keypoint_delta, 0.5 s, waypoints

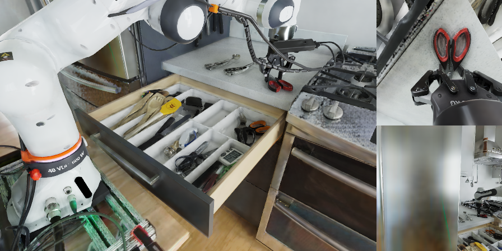R 345 397 878, 5 100 4, -100 5 -9, 52. Camera 409, -1 58 81, 100 2 0

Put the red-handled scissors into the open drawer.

R485436496460502497540498503
